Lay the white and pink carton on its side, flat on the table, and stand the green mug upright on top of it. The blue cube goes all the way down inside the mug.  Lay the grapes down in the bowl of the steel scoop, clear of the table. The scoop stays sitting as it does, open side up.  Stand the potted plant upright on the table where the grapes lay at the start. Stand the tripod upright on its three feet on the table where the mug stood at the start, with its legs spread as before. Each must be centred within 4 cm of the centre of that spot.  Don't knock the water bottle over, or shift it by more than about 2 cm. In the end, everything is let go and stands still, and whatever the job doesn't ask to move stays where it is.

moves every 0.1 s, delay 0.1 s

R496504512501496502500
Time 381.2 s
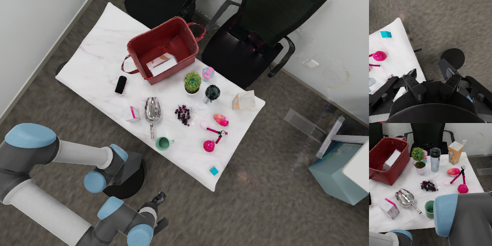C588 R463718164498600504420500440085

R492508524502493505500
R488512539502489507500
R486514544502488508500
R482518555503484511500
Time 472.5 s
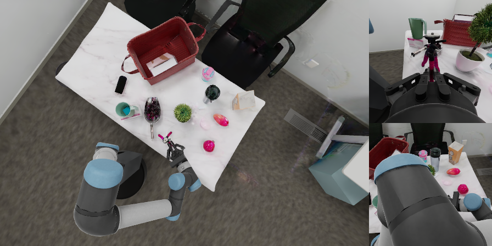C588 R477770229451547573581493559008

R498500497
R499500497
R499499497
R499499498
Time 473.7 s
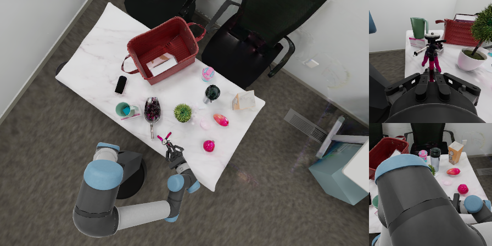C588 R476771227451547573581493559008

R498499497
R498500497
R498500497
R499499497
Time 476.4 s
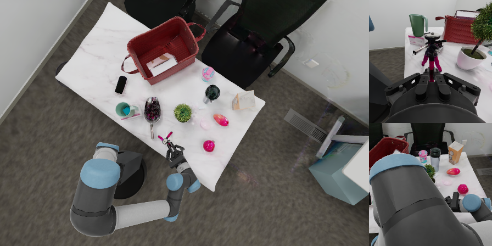C588 R477771228452551571580493559008

R497501496
R497502496
R496502496
R498501498
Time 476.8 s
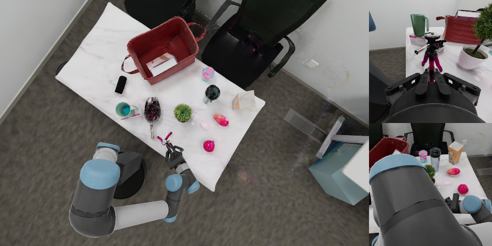C588 R475771226452551571580493559008

hold
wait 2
R499501499
R499501498
R498501497
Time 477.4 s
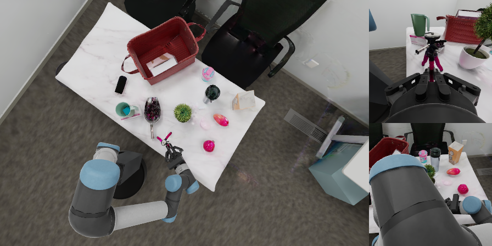C588 R475771226452551571580493559008

R498501498
R497502498
R498502498
R498501498
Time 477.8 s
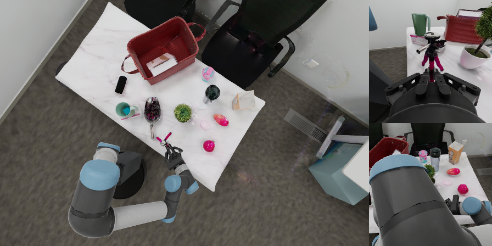C588 R474772225452551571580493559008

hold
hold
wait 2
R500501499500500500514
hold
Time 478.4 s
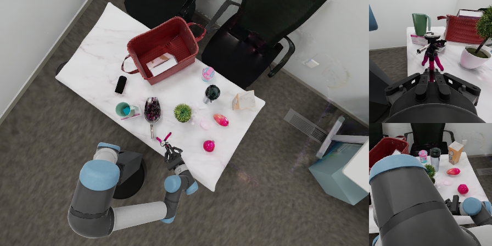C588 R474772225452551571580493559008

hold
R500501500500500500493
R500500500500500500488
R500500500500500500489
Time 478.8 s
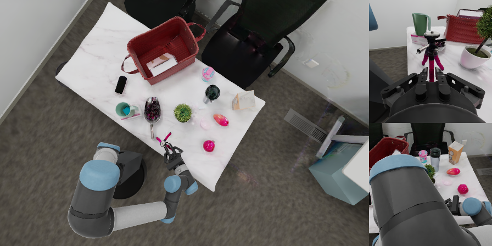C588 R474772224452551571580493559016

hold
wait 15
R500500500500500500504
hold
hold
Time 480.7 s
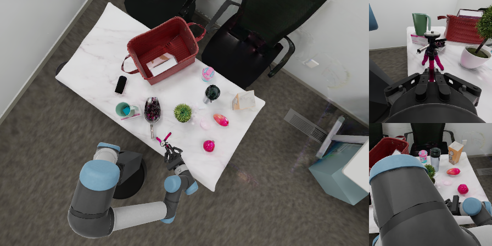C588 R474772224452551571580493559012

hold
hold
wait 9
R501500500500500500511
R501499499500500500511
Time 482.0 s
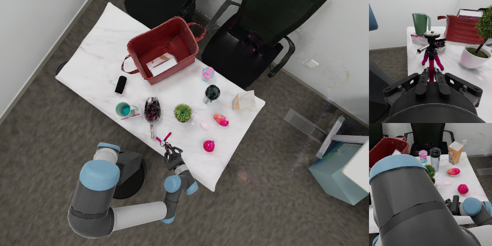C588 R474772224452551571580493559015

R502498497500500500521
R503497496500500500511
R509491488500500500511
R513486481
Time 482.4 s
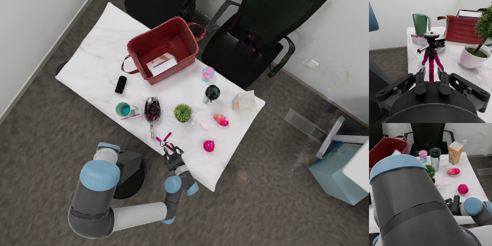C588 R474771223452551571580493559036

R518480473500500500506
R519477471500500500505
R518469473499500500533
R515464478499500500529
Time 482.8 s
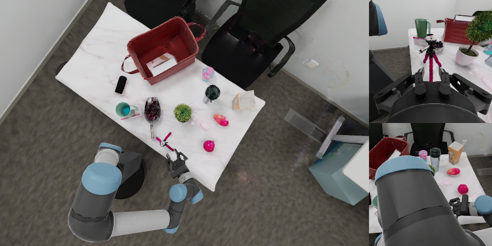C588 R481764214452550572581493559043

R510467485500500499540
R507475489500500499530
R503487495500500499518
R502494497499500500506
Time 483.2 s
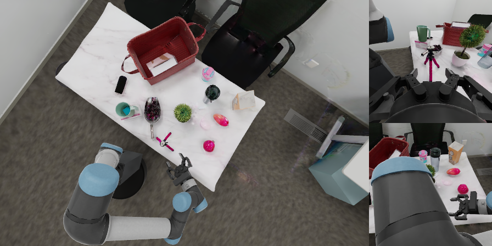C588 R484754209452551572581493559082

hold
hold
hold
hold
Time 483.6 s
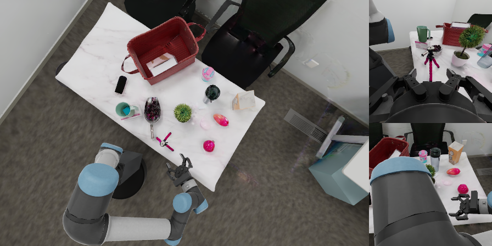C588 R484753209452551571581494559085

hold
hold
hold
hold
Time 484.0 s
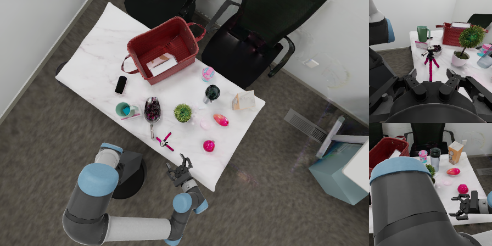C588 R484753209452551571581494559085

hold
hold
hold
hold
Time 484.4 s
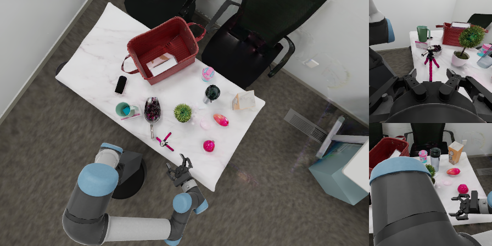C588 R484753209452551571581494559085

hold
hold
hold
hold
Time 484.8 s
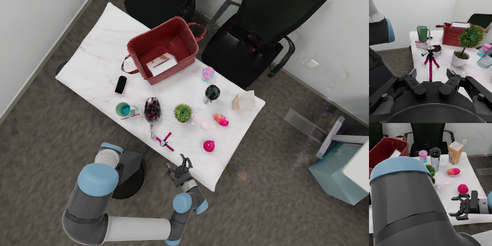C588 R484753209452551571581494559085

done
